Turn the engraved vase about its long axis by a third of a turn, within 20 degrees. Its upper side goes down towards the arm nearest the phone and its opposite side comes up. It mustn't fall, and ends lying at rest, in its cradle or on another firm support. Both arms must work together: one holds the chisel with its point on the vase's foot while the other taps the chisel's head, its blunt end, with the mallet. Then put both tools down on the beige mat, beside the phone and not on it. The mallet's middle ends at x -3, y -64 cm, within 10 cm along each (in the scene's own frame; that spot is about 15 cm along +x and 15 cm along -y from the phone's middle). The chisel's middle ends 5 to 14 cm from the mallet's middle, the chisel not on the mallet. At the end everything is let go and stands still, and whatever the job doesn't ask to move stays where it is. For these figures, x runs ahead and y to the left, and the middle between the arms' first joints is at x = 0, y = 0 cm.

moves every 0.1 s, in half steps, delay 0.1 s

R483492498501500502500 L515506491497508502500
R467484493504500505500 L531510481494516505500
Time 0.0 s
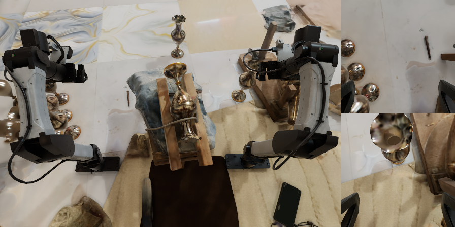C562 R597643369494590544600503506098 L402643363503586550600496502098

R424464480509498511490 L566524452487536510500
R392444467512496519490 L593534424482552516500
R365424450515496526485 L603540398479564519495
R361416438516498533490 L596542388479568521495
R362420429510500540487 L583544391480570520495
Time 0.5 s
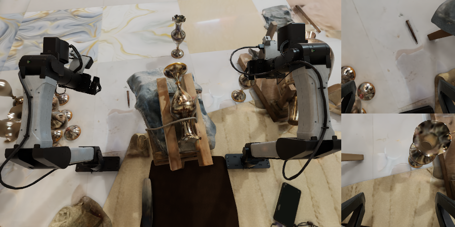C562 R577635366482586548598511516082 L418647354512590542596501472095

R368426427506500544491 L575546397480572520500
R374428425499500548487 L566542402483574518500
R377426425496500551491 L562540404485576517500
R380426423491500555487 L555538405488576514500
R377426425486500554491 L552536404490576513500
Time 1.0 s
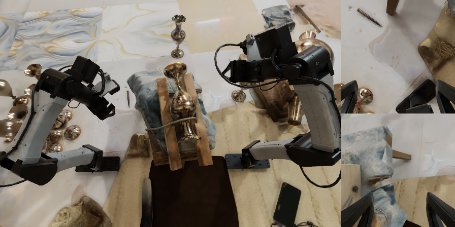C562 R545619349451573547587539531060 L436656334521595523564505424092

R378436433479500551486 L545536405491576512495
R374438438478502550491 L541534408493576510495
R402452454479506539493 L536534409493576510495
R428460469483508531500 L535532410493576508500
R465468491491512522500 L535532410495576506500
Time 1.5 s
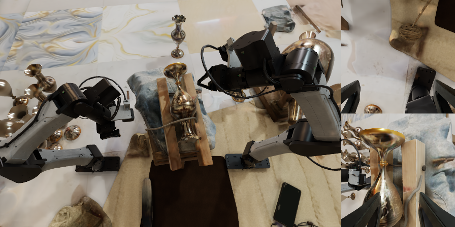C562 R522610335431565533573562529045 L446662317523597508515504401085

R487476500497510515500 L533530412495576504500
R497478502500508510500 L533530409496576501500
R498482504502506509500 L533528409496576501500
R500482503503504508500 L532530404496578498495
R500484503504502505500 L533530402496578498495
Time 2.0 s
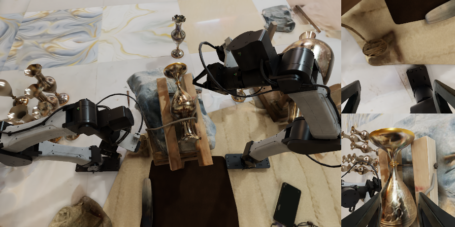C562 R521609335430563534571566524045 L454668301522597494462503408083

R500486503504502505500 L534534396498578497495
R500488500 L537534394498578497500
R498496501 L538536385500576493500
L541538380500576490500
L546544369499576486495
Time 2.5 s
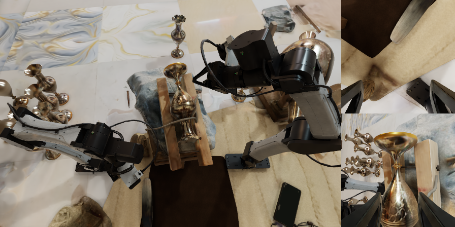C562 R521607336429561536570567524045 L461675279518597484419505441078

L554546363501574482495
L562550361502566476495
L570552361504560472500
L561542392502542473500
L552530420502530476500
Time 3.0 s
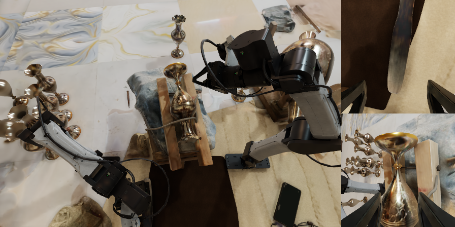C562 R521607336429561536570567524045 L472686253519596478403515482072

L534510459499514483500
L518502481500508490500
L508500494501504494500
hold
hold
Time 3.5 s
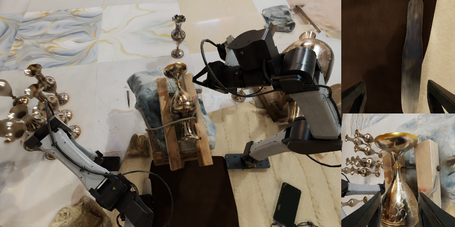C562 R521607336429561536570567524045 L476687248525594475403522487072

L497504500
L497504500
L497504500
L498504501
hold
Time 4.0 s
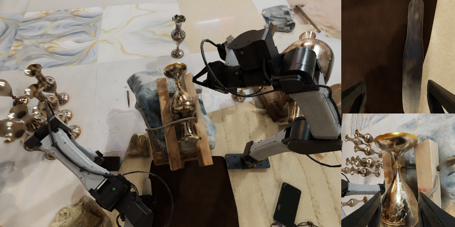C562 R521607336429561536570567524045 L476687248525594476403523489072

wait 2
R492506503500500497500 L497510502504500505500
R485510507501500494500 L496518501507500510500
R463526518502502483500 L494538502516498521495
R442540527503504475500 L491552502522498529495
R432552532506504468500 L493558500526498533494
